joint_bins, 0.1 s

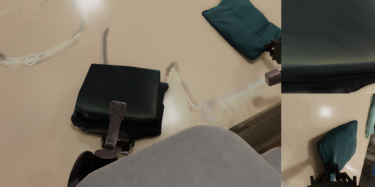R joints -35 40 38 -70 -57 -46 11, 293 -608 69, 76 7 -64, 64 6 77, 9. L joints 11 20 44 -115 -32 66 29, 251 24 22, 34 -25 -91, -59 -81 0, 71. Camera 107 14 908, 28 -14 -95, -46 -89 0

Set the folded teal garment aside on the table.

130 128 127 131 129 129 129 0 128 128 128 128 128 128 128 255
